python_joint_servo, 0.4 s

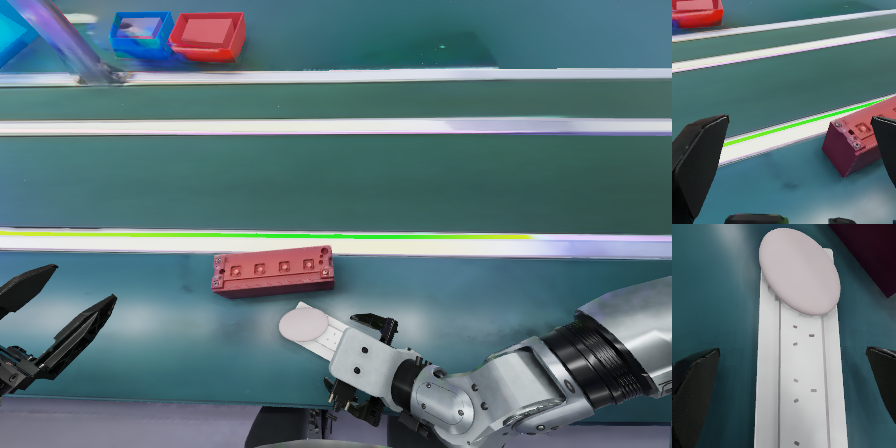R joints -72 -50 116 -44 60 9 -43, 112 3 32, 27 66 -70, 93 -38 0, 82. L joints 12 18 79 -41 -22 50 -84, 150 287 175, 90 -33 -28, -33 -94 3, 82. Camera 109 2 456, 42 5 -91, 7 -100 -3
right.servo_j([-1.257, -0.873, 2.030, -0.775, 1.042, 0.153, -0.750])
right.gripper.move(0.082)
left.servo_j([0.213, 0.323, 1.386, -0.717, -0.388, 0.876, -1.461])
left.gripper.move(0.082)

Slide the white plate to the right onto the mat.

right.servo_j([-1.193, -0.842, 2.038, -0.637, 0.984, 0.094, -0.688])
right.gripper.move(0.075)
